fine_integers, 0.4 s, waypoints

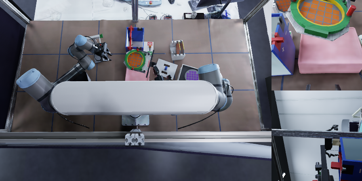R 368 -158 298, 93 33 15, 15 1 -99, 14. L 434 204 302, -7 -57 -82, -99 11 1, 42. Camera -141 -15 1607, 21 1 -98, -1 -100 -1
36806,-15780,29838,-12516,8414,-10406,1440,43358,20402,30185,17536,-19587,5450,4191

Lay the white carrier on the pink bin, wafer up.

36458,-15905,16442,-13962,7617,-8104,0,43382,20408,30205,17543,-19586,5452,4203
